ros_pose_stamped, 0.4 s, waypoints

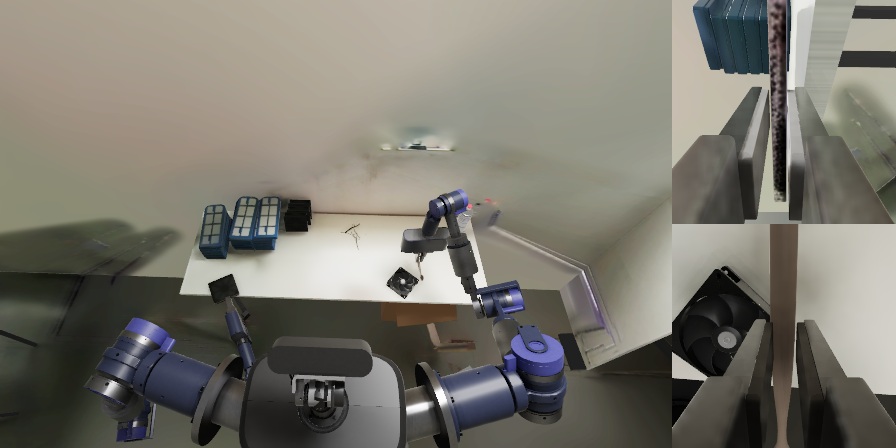R 507 -297 128, -1 -1 -100, 10 -100 0, 10. L 364 411 13, 88 47 -1, -1 -1 -100, 7. Camera -150 -33 1322, 56 3 -83, 4 -100 -1
right_pose: {position: {x: 0.5072, y: -0.2975, z: 0.1276}, orientation: {x: 0.999, y: 0.048, z: -0.004, w: 0.002}}
right_gripper: {position: 0.0097}
left_pose: {position: {x: 0.3638, y: 0.4107, z: 0.0126}, orientation: {x: -0.611, y: 0.365, z: -0.366, w: 0.600}}
left_gripper: {position: 0.0075}

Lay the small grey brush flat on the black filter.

right_gripper: {position: 0.0000}
left_pose: {position: {x: 0.3644, y: 0.4107, z: 0.0367}, orientation: {x: -0.608, y: 0.365, z: -0.365, w: 0.603}}
left_gripper: {position: 0.0000}
